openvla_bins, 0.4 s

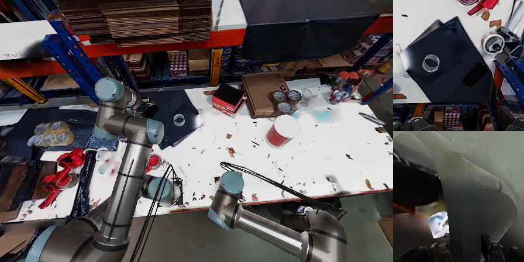R 722 662 1178, 42 -12 90, -44 84 32, 46. L -271 -132 806, -1 -2 100, -100 7 -1, 88. Camera 1815, -2 -47 -88

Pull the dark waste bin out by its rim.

118 139 121 128 128 128 82 128 128 128 128 128 128 255
